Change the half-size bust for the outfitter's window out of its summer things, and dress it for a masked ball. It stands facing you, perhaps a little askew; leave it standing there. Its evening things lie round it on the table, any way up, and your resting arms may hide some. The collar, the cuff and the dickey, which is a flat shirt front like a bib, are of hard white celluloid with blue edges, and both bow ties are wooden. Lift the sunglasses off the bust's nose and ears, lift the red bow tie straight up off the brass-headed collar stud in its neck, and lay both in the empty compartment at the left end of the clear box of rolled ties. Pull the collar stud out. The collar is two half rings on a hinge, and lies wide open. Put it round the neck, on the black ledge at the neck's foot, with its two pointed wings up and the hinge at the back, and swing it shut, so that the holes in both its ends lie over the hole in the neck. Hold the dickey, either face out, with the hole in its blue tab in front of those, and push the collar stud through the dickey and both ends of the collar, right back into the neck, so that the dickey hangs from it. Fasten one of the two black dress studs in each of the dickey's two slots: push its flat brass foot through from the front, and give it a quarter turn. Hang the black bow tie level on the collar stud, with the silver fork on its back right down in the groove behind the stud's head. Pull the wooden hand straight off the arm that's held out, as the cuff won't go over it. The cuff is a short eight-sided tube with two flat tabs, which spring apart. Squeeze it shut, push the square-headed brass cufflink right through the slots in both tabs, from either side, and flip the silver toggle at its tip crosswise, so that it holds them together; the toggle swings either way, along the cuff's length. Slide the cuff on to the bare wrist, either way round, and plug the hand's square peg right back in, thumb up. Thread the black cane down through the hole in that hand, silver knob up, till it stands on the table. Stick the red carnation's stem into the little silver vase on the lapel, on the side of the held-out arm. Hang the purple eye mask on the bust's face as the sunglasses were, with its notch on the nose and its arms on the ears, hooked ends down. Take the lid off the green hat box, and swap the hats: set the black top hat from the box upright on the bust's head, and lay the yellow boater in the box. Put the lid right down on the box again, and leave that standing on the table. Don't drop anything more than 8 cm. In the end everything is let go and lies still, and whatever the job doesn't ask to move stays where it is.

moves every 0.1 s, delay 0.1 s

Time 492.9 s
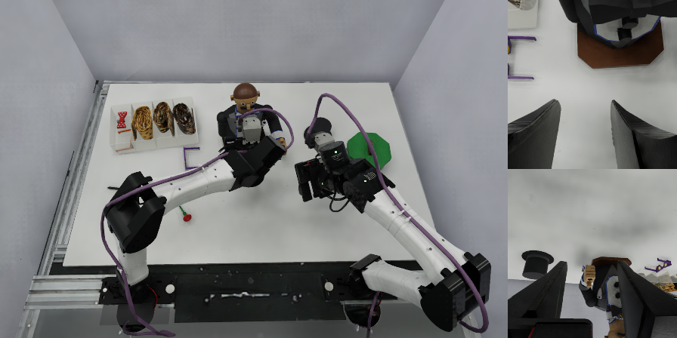C560 R545704353473577558408497461061 L494706380480551584598509518049

R469513497 L463501498488505503500
R471512499503502501500 L465500499489505503500
R470512499503503501500 L466502498488507503500
R463513498504501501500 L459504499486507504500
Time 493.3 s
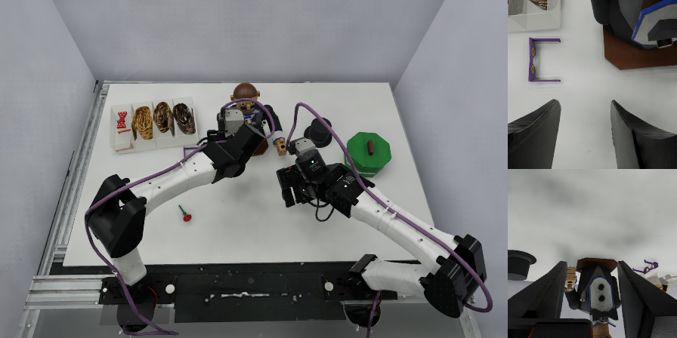C560 R533706351471576558409497458061 L482703382479557580598512517049

R470512497503501500500 L466504498489505503500
R470508499504501501494 L467502501489506502500
R468505501505502502494 L468503503488507502500
R460506500506501502500 L461502507487507502500
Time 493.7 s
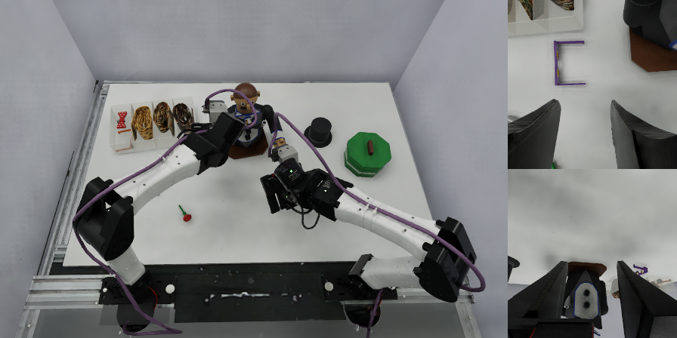C560 R523711349470576557410498456057 L471702384478563575598516515049

R465502500505500503500 L467500506490505501500
R464499502506501504500 L474495508492506499500
R462497503507501504500 L482490510493507498500
R454499502507501504500 L479488515493507498500
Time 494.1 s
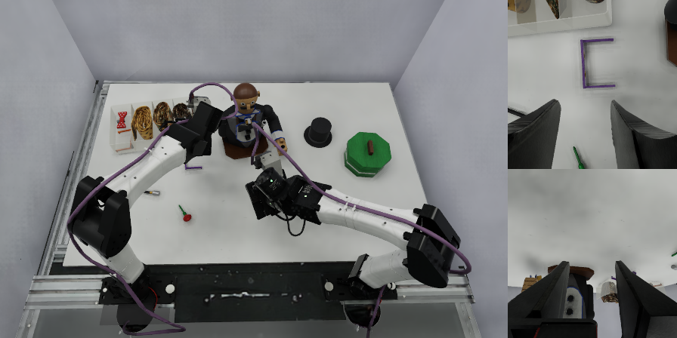C560 R513715346468576557412498453055 L459704387476570568597521513049

R464500500505500503500 L483491512495506498500
R465500501505501503500 L486498509494506499500
R465499501506501504500 L492506505493506499500
R455500500507500504500 L491505507493506499500
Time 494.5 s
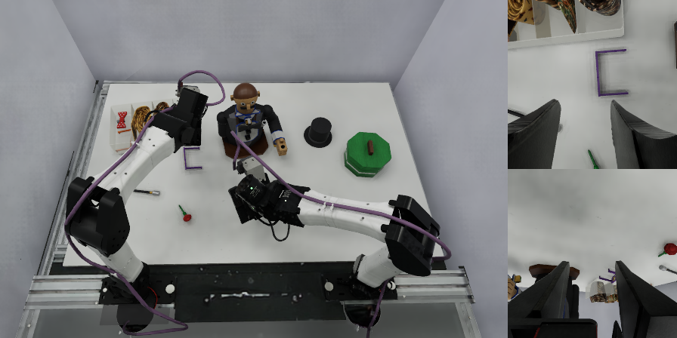C560 R502717345466574558413499451055 L453699391478571567597520511049

R465501498505500503500 L492505508495504499500
R465501499505500503500 L496506505496504499500
R464499501505501503500 L501506502497504499500
R455500500506500503500 L504506502497504498500
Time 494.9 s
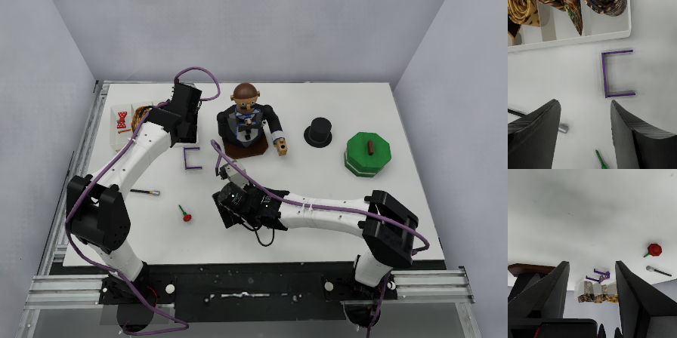C560 R492720343464573558414499448055 L450698392478573565597521509049

R465501499505500502500 L503506502498503498500
R466503496505499502500 L503506502498503498500
R466502498505500502500 L502505502498502498500
R458501498506499503500 L501504502
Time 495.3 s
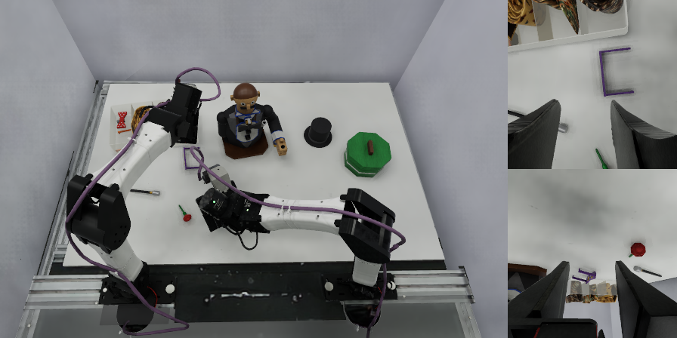C560 R480722342462571559416499446055 L450699392481574564598520507049

R466501498505500502500 L501502502
R472502497505500502500
R476499499504500502500 L501497501
R475498500505501502500 L500497501
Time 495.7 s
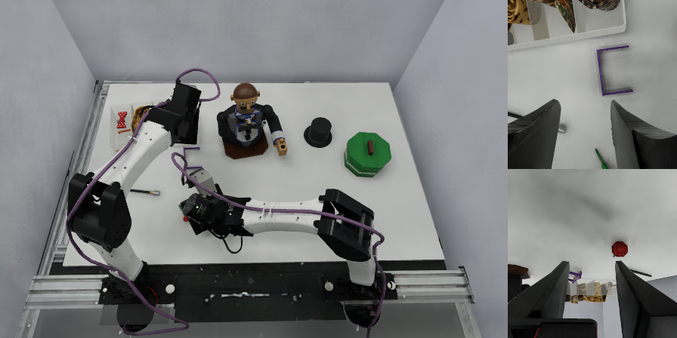C560 R470725341460570559417499444055 L451701393482576563598519505049

R476499499504500502500 L500498501
R482500498504500501500
R486499499504501501500
R488497500504501501500
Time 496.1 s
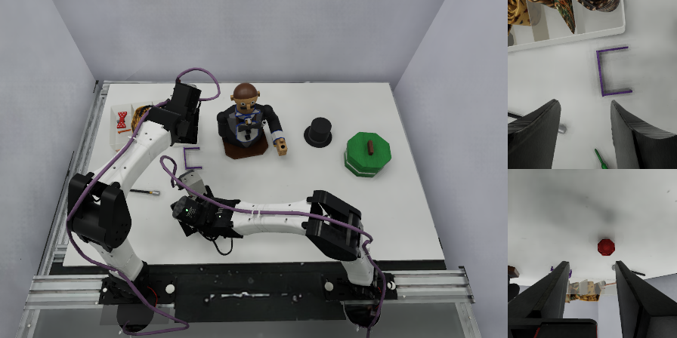C560 R463726340458569559418499443055 L451700393482575563598519505049

R487497500504501501500
R488498499503501501500
R489499499503501501500
R490500499503501500500
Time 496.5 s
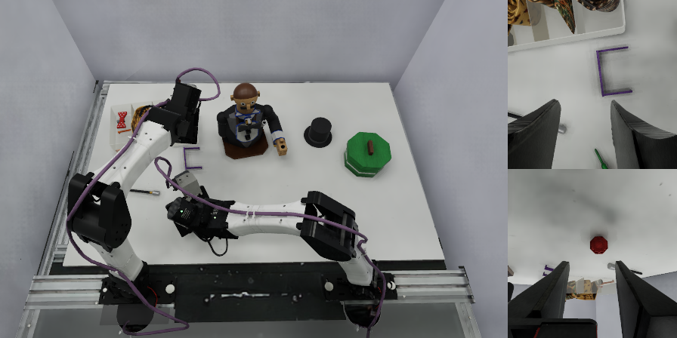C560 R460726340457568560418499443055 L451700393482575563598519505049

R493499500503501500500
R496498500503501500500
R499498500503501500500
R500498500503501500500
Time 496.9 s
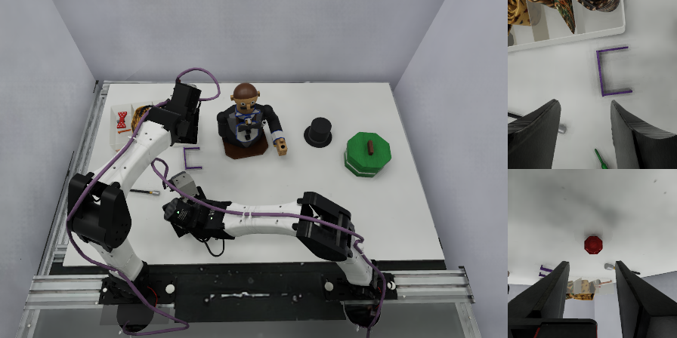C560 R458726340457567560418499442055 L451700393482575563598519505049

R499497500503501500500
R500497500503501500500
R499498500
R499498500
hold
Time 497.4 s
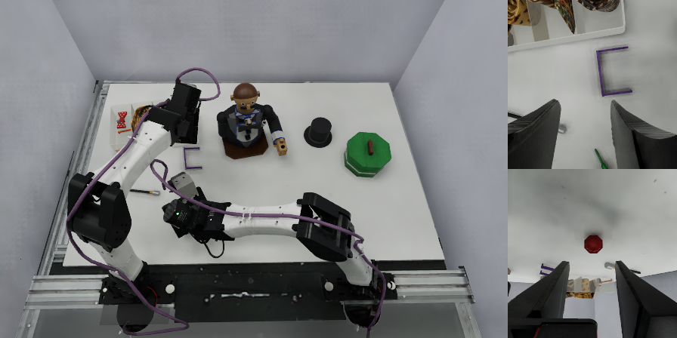C560 R458726340457566561418500443055 L451700393482575563598519505049

hold
hold
hold
hold
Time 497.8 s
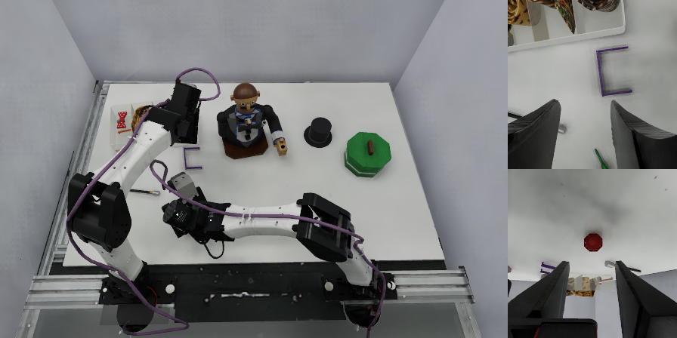C560 R458725340457566562418500443055 L451700393482575563598519505049

R499504502
R498507504
R497512506
R496518508
R496515506
R497514507
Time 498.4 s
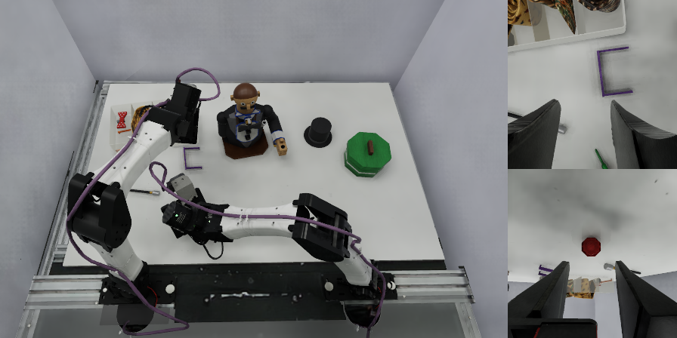C560 R456728340457565562418500443055 L451700393482575563598519505049

R497512508
R497511508
R499510507
R499509506
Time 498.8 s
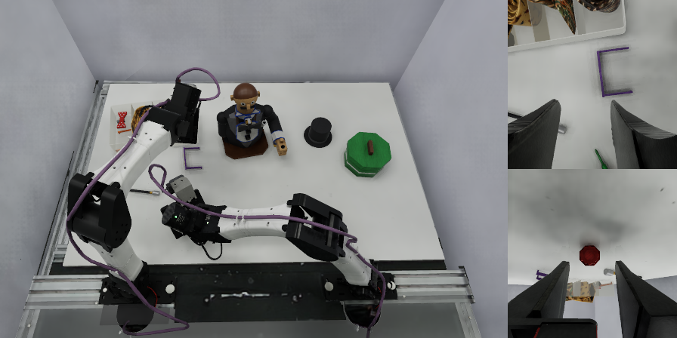C560 R455732341457565563417500444055 L451700393482575563598519506049

R499509506
R499511507
R500513507
R501511506
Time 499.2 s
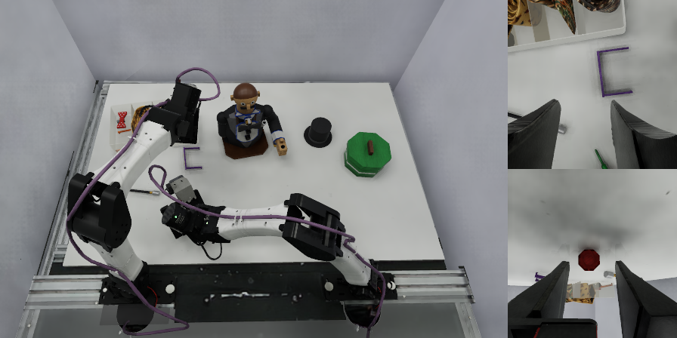C560 R455733342457565563417500444055 L451700393482575563598519506049

R501508505
R502506503
R502506503
R503507502
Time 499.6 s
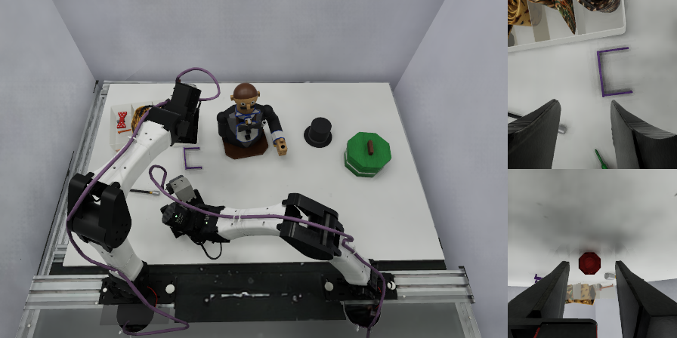C560 R454734343457564563417500444055 L451700393482575564598519506049

R503507502498499498500
R503507501498499498500
R503506500498499498460
R502504499499499498460
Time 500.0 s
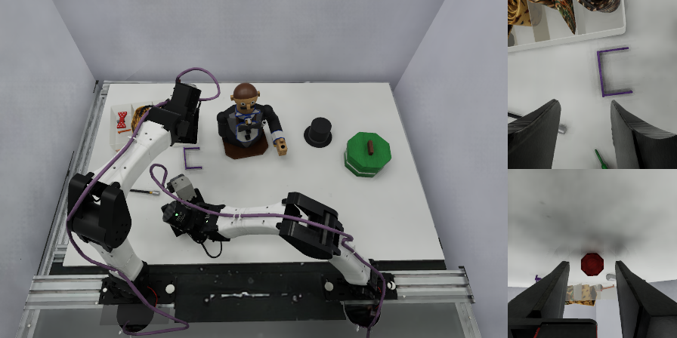C560 R455735344457565563417500444050 L451700393482575564598519506049

R501502498499499499460
R501501498499499499476
R501501498499500499476
R501501498499500499476
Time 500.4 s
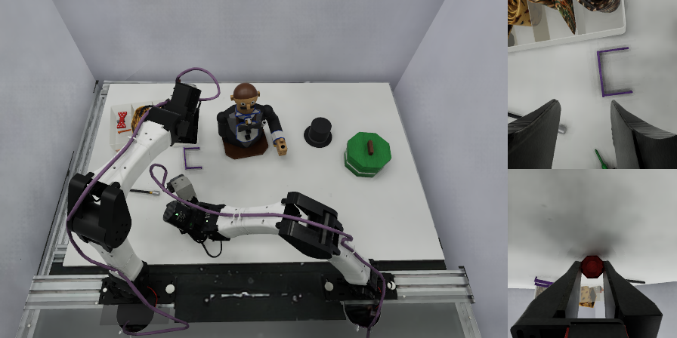C560 R455735344457565562418500443025 L451700393482575564598519506049

R501501498
R501501499
R501501498
R501501498
R501501499
R501501499
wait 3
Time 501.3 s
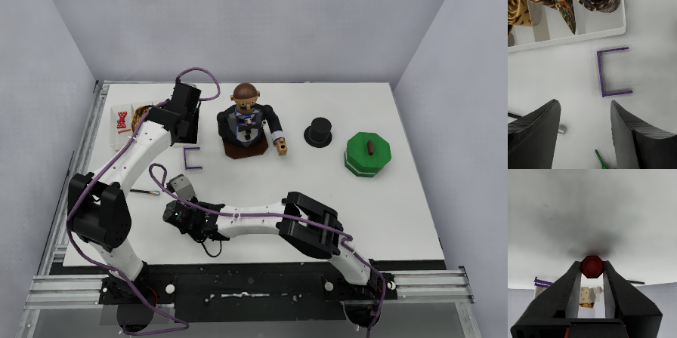C560 R455735344458566562418500443025 L451700393482575564598519506049

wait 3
R501498499
R502494499
R502487499
R502480499
R501470500
R499462500
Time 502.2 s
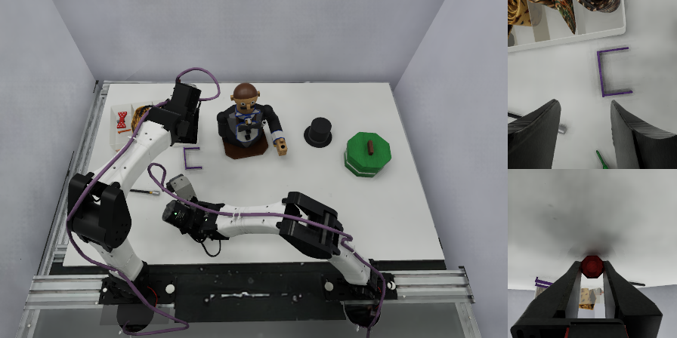C560 R456735343459568561418502443025 L451700393482575564598519506049

R497463501502500504490
R495464502503501506490
R493466503503501508490
R492466504503501508490
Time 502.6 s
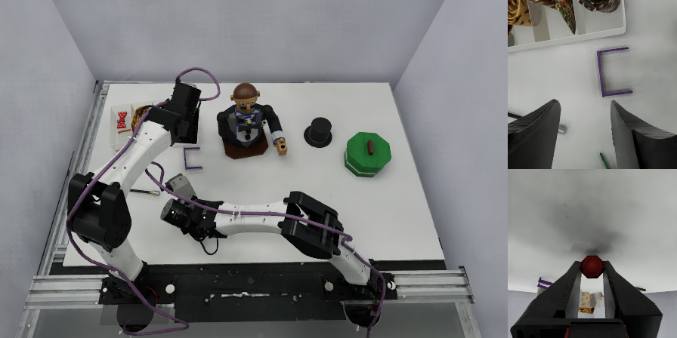C560 R457734343463571560418505442025 L451700393482575564598519506049

R490465505504501509490
R489464504504501510490
R489467504504501509490
R491473504503501508490
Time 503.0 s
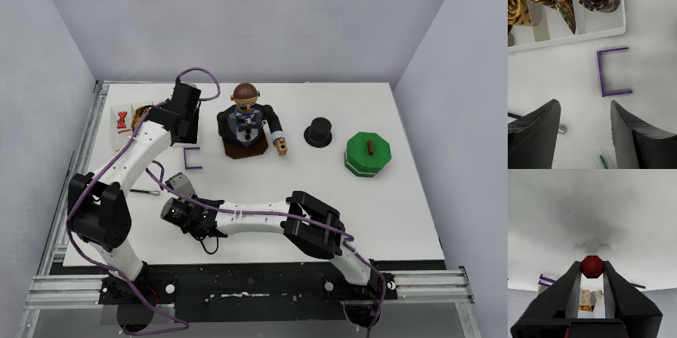C560 R457731343461570560418504442025 L451700393482575564598519506049

R493485505502501505490
R497498504
R500506502
R501507501
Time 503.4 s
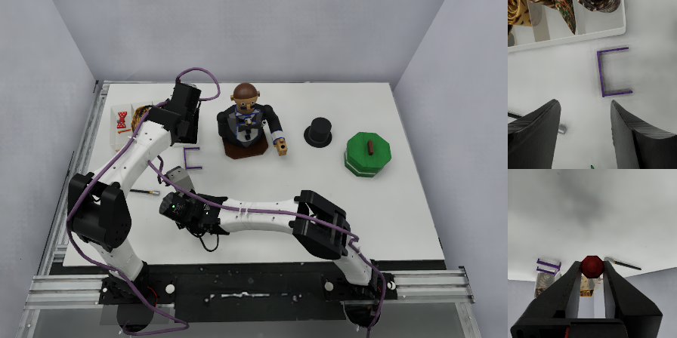C560 R455724343457566561418500442025 L451700393482575564598519506049

R501507501
R502507501
R502508500
R502508500
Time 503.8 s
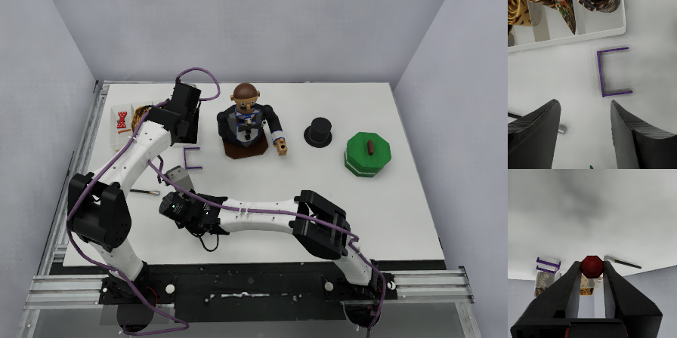C560 R455724344456566562418499443025 L451700393482575564598519506049

R502508500
R502508500
R502508499
R502507499
R502505499
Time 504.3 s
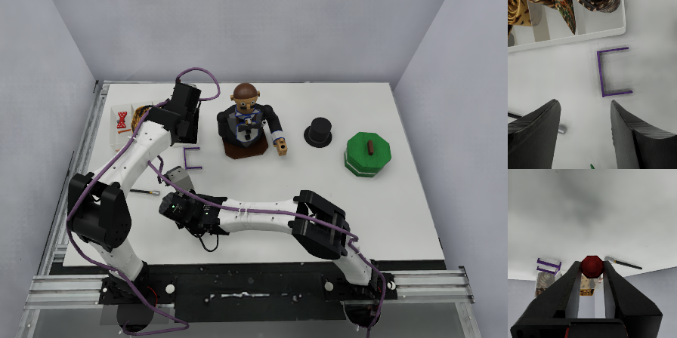C560 R455725344457566562418500443025 L451700393482575564598519506049

R501503500
R501502500
R501502499
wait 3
R505500502499501501490
R508499503498502502490
R515497506495504503490
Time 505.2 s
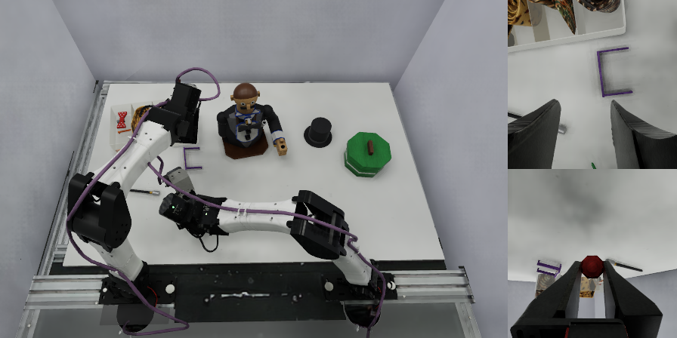C560 R455726344458567562418500443025 L451700393482575564598519506049

R519490510493506506490
R527481516490509510490
R533472518487510514490
R524468513489508514490
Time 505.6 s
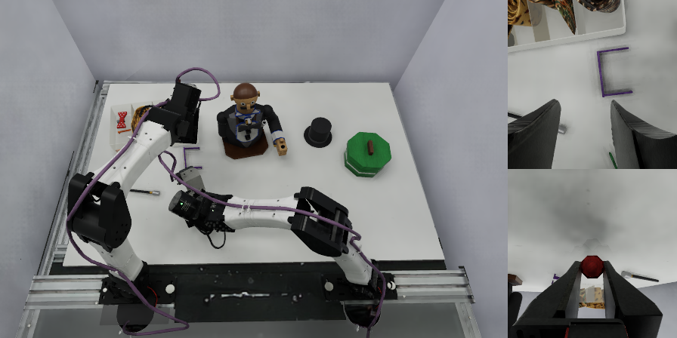C560 R462731346463570561414500448025 L451700393482575564598519506049

R523468512489508515490
R524473509487507514490
R527481506486506512490
R530479510485507513490
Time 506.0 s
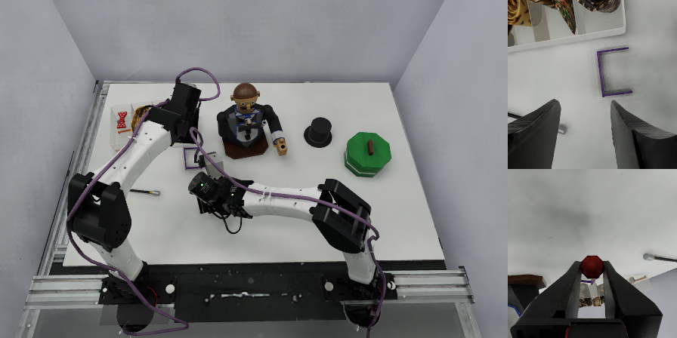C560 R473725353463572558409485461025 L451700393482575564598519506049

R533476513484509514490
R529478508485507512490
R530477508483508513490 L501500500
R530478508482509514490
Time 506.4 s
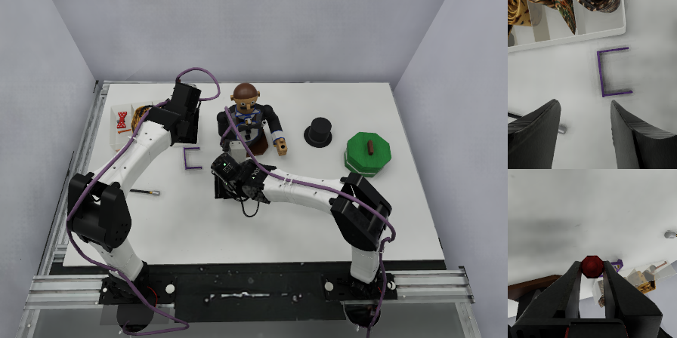C560 R483721360462575554407471475025 L451700393482575564598519506049

R531479508480510514490 L506499501502502500500
R531479510479510514490 L510499501504503499500
R527477509479510515490 L518499502507506499500
R524476507479509516490 L523499502509508498500
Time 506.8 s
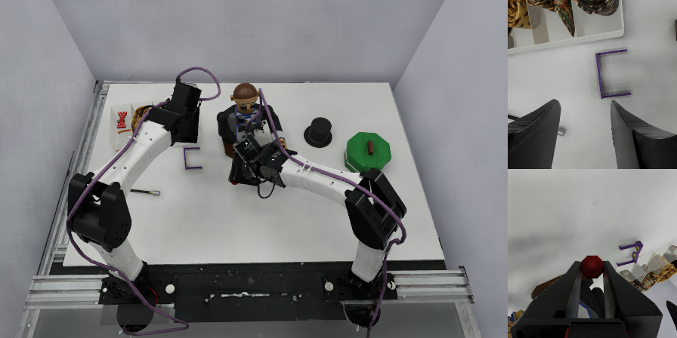C560 R494718368462579548409459495025 L452700394483574565598518505049

R520471508480510517490 L534499500513512498500
R517465510481510518490 L541497501516515498500
R508465506486506516490 L535496501515513498500
R508467505486506516490 L538495502516514498500
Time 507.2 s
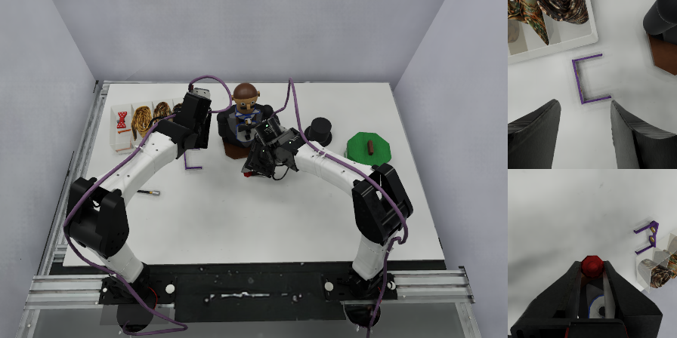C560 R503716374460583539415451517025 L462701392492568573599516496049

R509470505485506515490 L539494503518514497500
R508473503486505514490 L533496502515512498500
R512473509485507514490 L538495501516514498500
R514477509483508515490 L542493502518515497500
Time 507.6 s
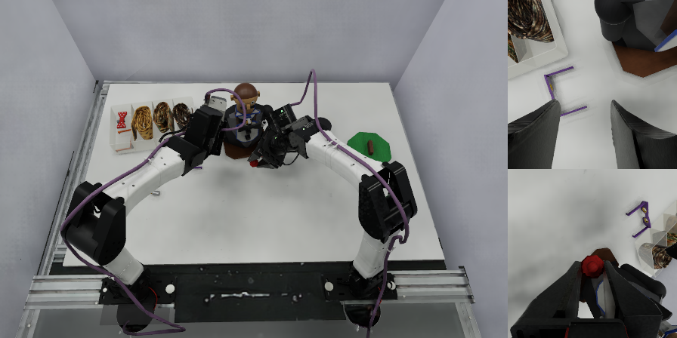C560 R508710379455582536423444530025 L473702392504558581598515484049

R509482504485505513490 L532494502515512498500
R510482505484506513490 L536495500516513498500
R509480505483507514490 L539492501517514497500
R505479504485505513490 L534495500515513498500
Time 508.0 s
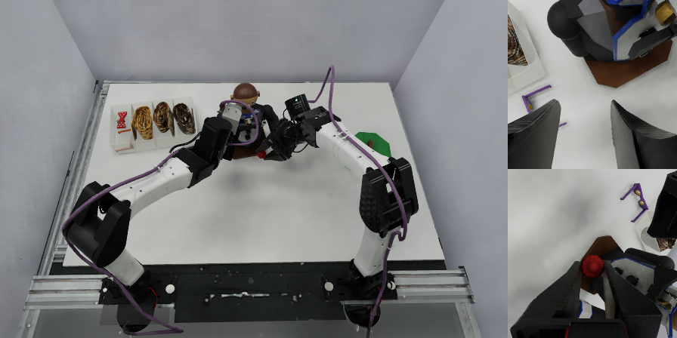C560 R513708384452582531432442545025 L483702392516547587595516474049

R508478507484507514490 L538498498515515498500
R509478507483508515490 L542500498516516498500
R507476509481509516490 L549506497516518498500
R508475511480510517490 L555511495516520499500
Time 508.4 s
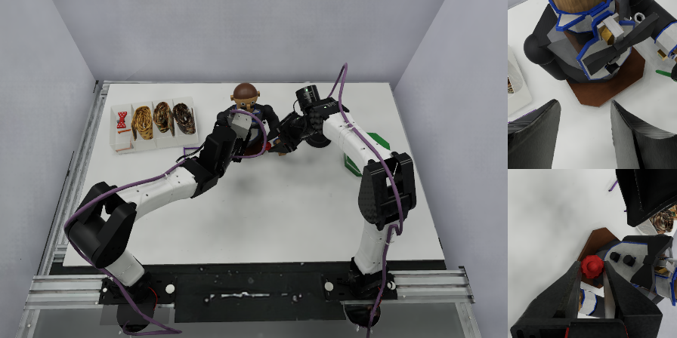C560 R518704389447581527443443559025 L493700391527533590592518466049

R504477507482508515490 L548510495514518499500
R501476507481509516490 L545508495515518499500
R500475508480510518490 L545506494516519499500
R499472512479512519490 L542507493514518499500
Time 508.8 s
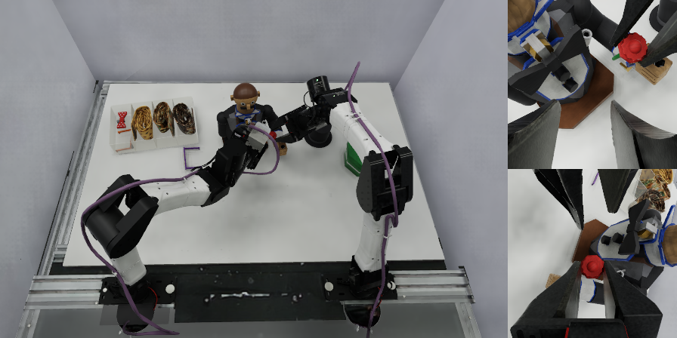C560 R521702395444579524455446571025 L505703390539524589587521456049

R499472514478513520490 L537509492512517500500
R498472513479512519490 L524508493508512500500
R496472510480510519490 L515505495505508500500
R495476503484506515490 L508507495503506501500
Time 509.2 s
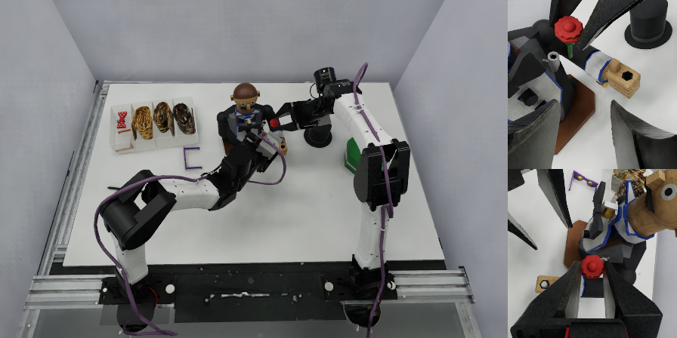C560 R523698403437575521473454584025 L515704390551513585581526448049

R495478500487504514490 L506509495501505502500
R495479499489503513490 L506511494500505502500
R494483498492502511490 L505513494500504502500
R494487498494500509490 L505513494500504502500
